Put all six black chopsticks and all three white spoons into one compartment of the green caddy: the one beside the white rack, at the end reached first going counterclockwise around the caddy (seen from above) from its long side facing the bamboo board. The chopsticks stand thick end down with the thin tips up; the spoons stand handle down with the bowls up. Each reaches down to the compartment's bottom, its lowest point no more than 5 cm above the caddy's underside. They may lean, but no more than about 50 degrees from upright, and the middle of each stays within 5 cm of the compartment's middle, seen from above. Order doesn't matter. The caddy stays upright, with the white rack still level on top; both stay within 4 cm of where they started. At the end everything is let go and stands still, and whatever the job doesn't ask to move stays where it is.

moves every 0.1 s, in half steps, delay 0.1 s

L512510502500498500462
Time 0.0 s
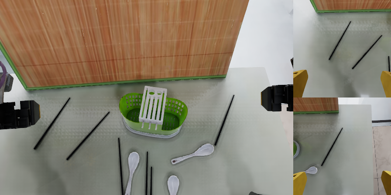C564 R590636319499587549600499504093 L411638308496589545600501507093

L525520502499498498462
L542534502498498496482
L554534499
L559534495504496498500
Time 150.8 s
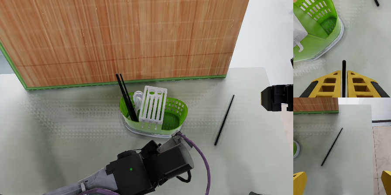C564 R590636319499587549600499504093 L510665288526584548566521428003

L479344563541484463497
L472336566544480462497
L478358555538484466497
L469344559541480463497
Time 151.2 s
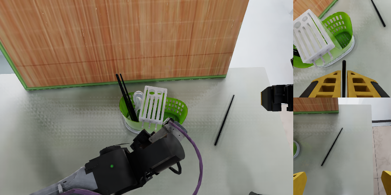C564 R590636319499587549600499504093 L507653296531574559572522435003

L461338562544478462497
L466358553541480468497
L457348557544478466497
L452342562550474464497
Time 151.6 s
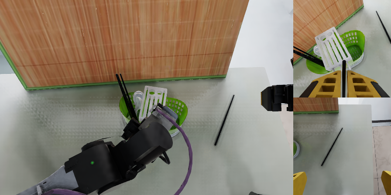C564 R590636319499587549600499504093 L503642302532564570579522443003

L459360552542478467497
L452350555548474464497
L448354557548472464497
L455370547541476469497
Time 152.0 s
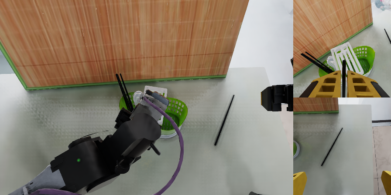C564 R590636319499587549600499504093 L499632310531552580586521453003

L447372549543474469497
L447376549543472469497
L439374556546466465497
L442382553544466462497
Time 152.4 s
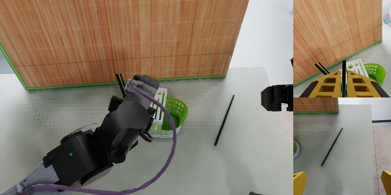C564 R590636319499587549600499504093 L494623318526539589592518465003

L446392547543466458497
L456406534537472460497
L462414523533476464497
L466420517529480466497
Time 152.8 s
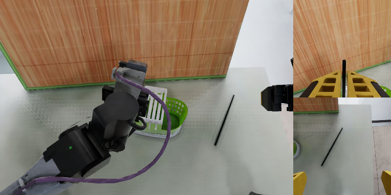C564 R590636319499587549600499504093 L490617325518524595597511479003

L468428516525482466497
L469436513522482469497
L473444507518486475497
L476452504516488480497
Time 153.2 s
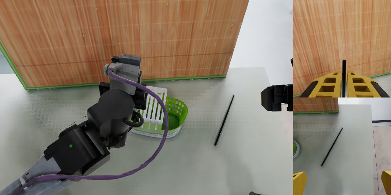C564 R590636319499587549600499504093 L489612328516517597599503484003

L477458501513490484497
L477462501512490486497
L477462501512490486497
L480466500511492489497
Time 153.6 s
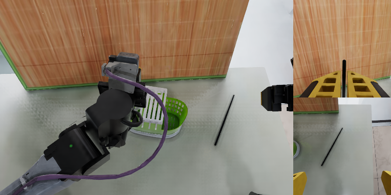C564 R590636319499587549600499504093 L488611328514514598599501485003

L484472498507494491497
L490478496506498493497
L491484495
L493486494
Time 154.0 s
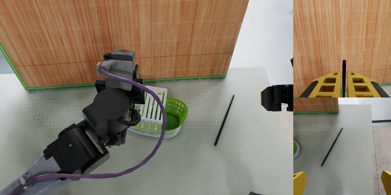C564 R590636319499587549600499504093 L487608329512511599599497489003

L496492495
hold
L502504499
L504506500
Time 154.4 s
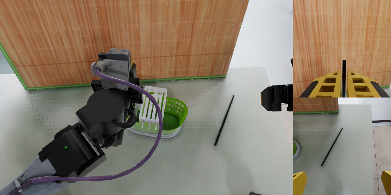C564 R590636319499587549600499504093 L486606328512509599599495489003

L503506501
L504506500
L504506500
L503506501
L503506501
L503504501
L503504501
L503504501
L503502501
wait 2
L503514501502500499497
L503526501505500496497
L503544501506500493497
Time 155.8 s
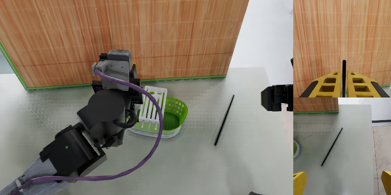C564 R590636319499587549600499504093 L486608328512510599599496489003

L502542499509500490497
L498534496512500486497
L498530494513500484497
L498532494513500484497
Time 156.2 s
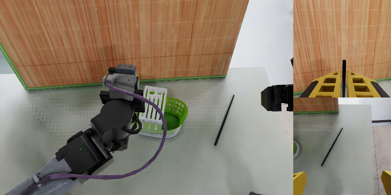C564 R590636319499587549600499504093 L487623329511512599599499489003

L498534496513500486497
L498538496512500486497
L499542498510500487497
L501542497509500490497
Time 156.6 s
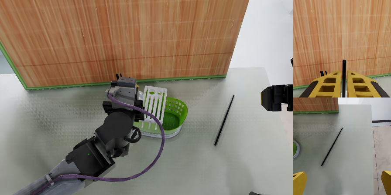C564 R590636319499587549600499504093 L486635328511512599599498489003

L504540500507500491497
L505530502508500492497
L508528503506500493497
L508528503505500496497
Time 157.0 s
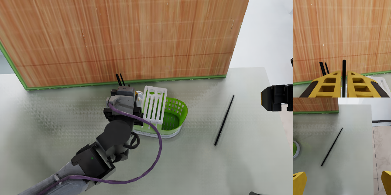C564 R590636319499587549600499504093 L485643328511510599599497489003

L508528503
L508524503
L506520504
L508518503
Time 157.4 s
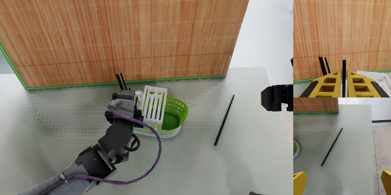C564 R590636319499587549600499504093 L485647328512510599599497489003

L506520504502500499497
L506522504
L505522502
L505518502
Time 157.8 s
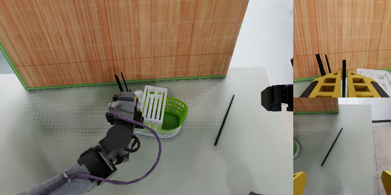C564 R590636319499587549600499504093 L485650328512510599599496489003

L505510502
L506504504
L508504503
L506504504
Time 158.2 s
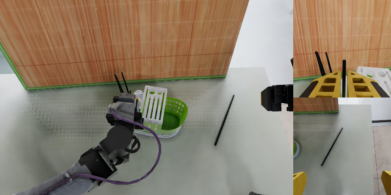C564 R590636319499587549600499504093 L485651328512510599599497489003

L506504504
L505502502
hold
hold
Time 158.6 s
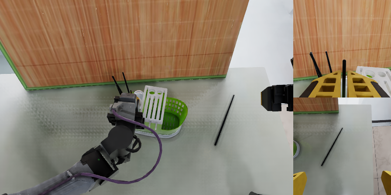C564 R590636319499587549600499504093 L486652328512510599599497489003

hold
hold
hold
hold
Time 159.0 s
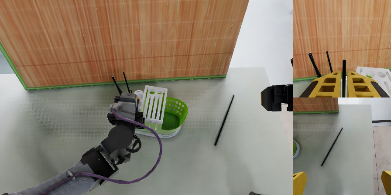C564 R590636319499587549600499504093 L486652328512509599599497489003

hold
hold
hold
R501514513497506503460 L497500499498500501523
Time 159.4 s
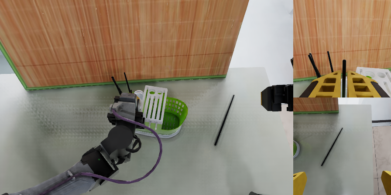C564 R590636319499587549600499504093 L486651328512509599599496489003

R502526525495510504460 L497500499498500501523
R502548540491516508460 L494500485496498502516
R504566555485520511474 L491500473495496504500
R502576560483520512484 L483508451485500511500
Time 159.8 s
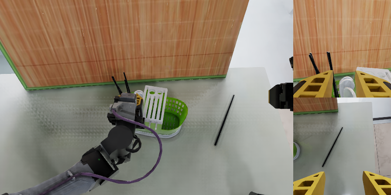C564 R590639321498589546600502500038 L486651328511509599599496489025

R499576559485520511500 L477514431475504517500
R497576555487520510500 L459508439468504516500
R497576554487520510500 L442508455463504516500
R497578554486520508500 L427512472458502518500
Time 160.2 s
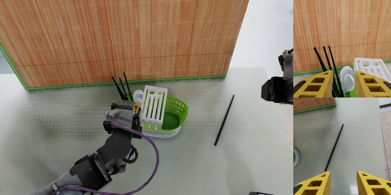C564 R590651329496593537599508491029 L484650320513517598599498487025

R497580554484520509500 L422504481456502514500
R495582550484520509500 L419492482455502511500
R496584547484520509500 L418490476456504508500
R493586544484520509500 L418490472455504506500
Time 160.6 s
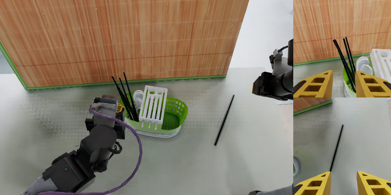C564 R590663336495596529598511481029 L471649319510533594599501489025

R492588543484518509500 L419492467455504506500
R489588540484518509500 L422490464454506504500
R490590537482518510500 L423490461454506504500
R488592533482516510500 L422490459456506504500
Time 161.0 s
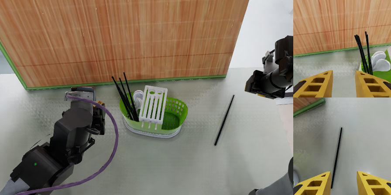C564 R590675343494597522595513472029 L458646319506550587600501493025

R488592533482516510500 L424490454457508505500
R485588532485516511500 L425492451457508505500
R484586533485516511500 L429496450457508505500
R482582534485516511500 L430498454456506504500
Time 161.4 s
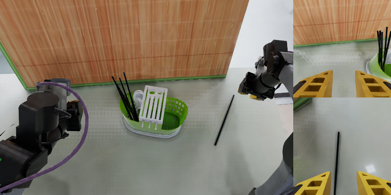C564 R590690347492599513592512463029 L443642317502563578600500498025

R481582536488516512500 L430500454458506503500
R482552529493512509500 L430496454460504502500
R484526518497508508500 L431492451461504499500
R486506513500504504500 L463496455469508498500
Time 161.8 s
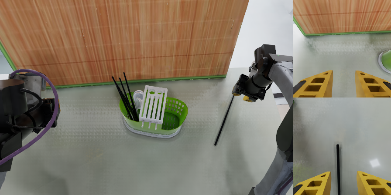C564 R590701351489599507589513456029 L428640315496574567600502504025

R487500510 L470498456471508497500
R487502505 L473500457472508497500
R486504504 L465492463475504498500
R487506501 L479494466481506497500
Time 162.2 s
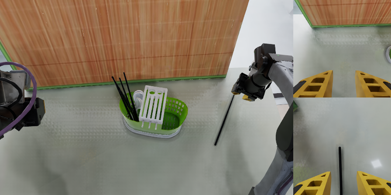C564 R589701352489599509588514455029 L419639313494581559600503507025

R493508499 L490496465483508496500
R496508495 L492496466482508494500
R500504496 L489494470484506494500
L492494471485506495500
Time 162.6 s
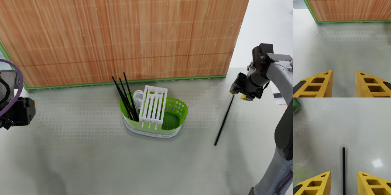C564 R588702353488599508588515455029 L414638312493584554600503508025

L496496469485506495500
L498494470487506495500
L496494471489506494500
L496496471488504492500
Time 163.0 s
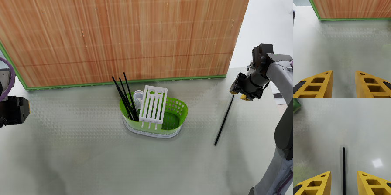C564 R588702353488599508588515455029 L411638311492585551600504509025

L503496472489506494500
L510496476491506493500
L514496477491508493500
L514494477492506492500
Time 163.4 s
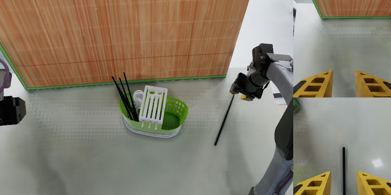C564 R588702353488599508588515455029 L409638311492587549599504510025

L514494477493506494500
L514496477493506494500
L513498479493506494500
L510500483496504495500
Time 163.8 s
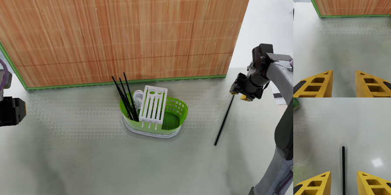C564 R588702353488599508588514455029 L410637310494587548600503508025

L506502489
L504500494
hold
hold
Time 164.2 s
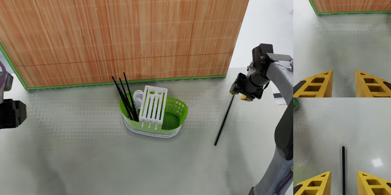C564 R588702352488599508588514455029 L411637308496588547600501506025

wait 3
R498512505
R495526509503502501500
R495526509
R494534507
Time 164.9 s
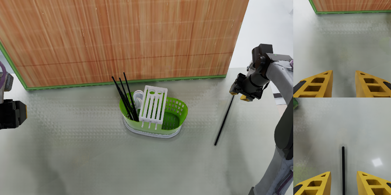C564 R588702353488599507588514455029 L411637308496589546600501506025

R493538503
R491542499
R491542499
R492534501
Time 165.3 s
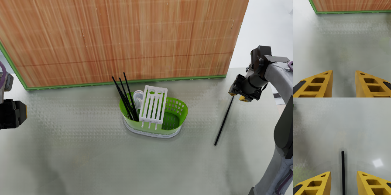C564 R588705353488599508588515454029 L411637308496589546600501506025

R492532501500500500500
R491532499
R490536498
R490534496
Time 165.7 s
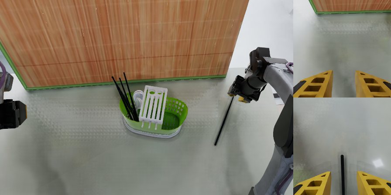C564 R588707353488599508588515454029 L411637308496588546600501506025

R490528498
R491524499
R493520499
R492520497
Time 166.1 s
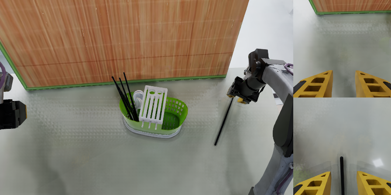C564 R588709353488599508588515454029 L411637308496588547600501506025

R492520497
R493516499
R496510500
R498504501
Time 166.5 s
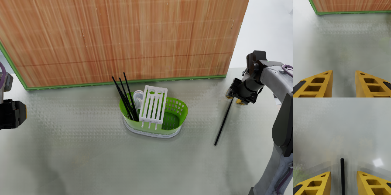C564 R587711352488599507588514454029 L411637308496588547600501506025

hold
hold
R500504500500500500472
R500506500500500500472
R500504500500500500491
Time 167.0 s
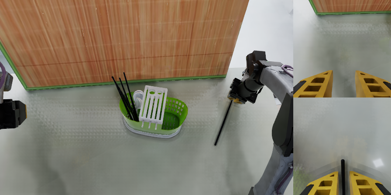C564 R587711353488599508588514454007 L411637308496588547600501506025

R499504498
R499504498
hold
R500474496499500498498
R503446492502500495498
R495402493517500488498
R488360497533498481498
R472328497546494476497
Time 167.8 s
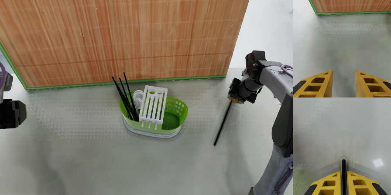C564 R585709352488599509588514455004 L411637308496588547600501506025

R484358503540496481498
R483372505539496479498
R482384510541494478497
R470370511546490476498
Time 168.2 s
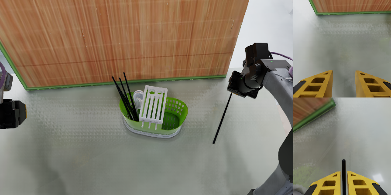C564 R579689351494596526591516463004 L411637308496588547600501506025

R457340522557486476497
R457324531562486478497
R458322535562488478497
R481360532548494484497
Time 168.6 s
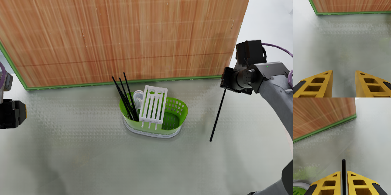C564 R568674352498590544596514475004 L411637308496588547600501506025

R478348535552494484497
R475334532554492484497
R480350526548494486497
R472328525555492487497
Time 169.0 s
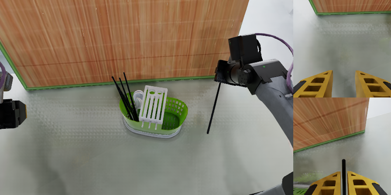C564 R561662355499583556598512483004 L411637308496588547600501506025

R472318521557492487497
R482342519552494489497
R475328517554494490497
R472320512558496488498
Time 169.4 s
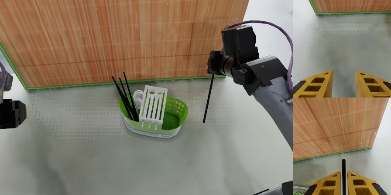C564 R553648358497573568599510492004 L411637308496588547600501506025

R480338509551498491497
R472330505553496493498
R470326500555498492498
R480346500550500494498
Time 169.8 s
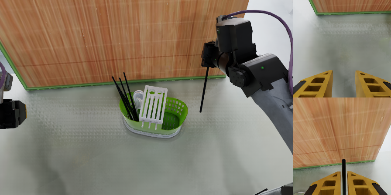C564 R545633359496562579600508500004 L411637308496588547600501506025

R469338498552500495498
R466348493550500496498
R451336486553498497498
R447350483552498500498
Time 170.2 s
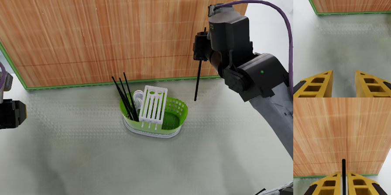C564 R535618358492548588600505507004 L411637308496588547600501506025

R454366485548502499498
R462384483542506502498
R461386480540506502498
R460392473539504505498
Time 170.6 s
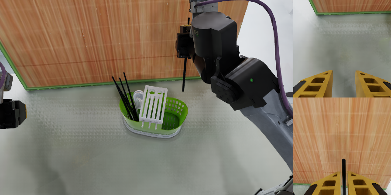C564 R522607354486535593599501514004 L411637308496588547600501506025

R461394469538504508498
R459402465535504511498
R458408463533504512498
R457418460530504513498
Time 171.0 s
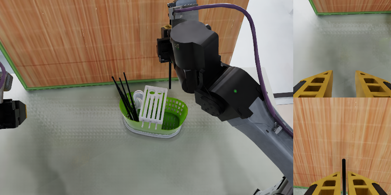C564 R510602349481525595598500519004 L411637308496588547600501506025

R458424457527504512498
R460432456525502513498
R462436457521502515498
R486438471519506514498
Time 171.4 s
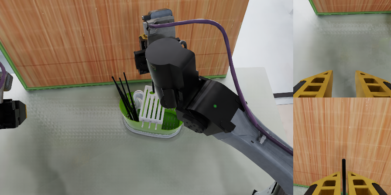C564 R498600341475519595597499525004 L411637308496588547600501506025

R490448476516506513498
R493452479516508513498
R491452478514506513498
R494456481514506513498
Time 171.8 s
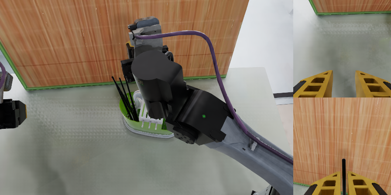C564 R491599336472516595596501528004 L411637308496588547600501506025

R499462487511506511498
R504464490511508511498
R505466491510508509498
R505466491509508511498
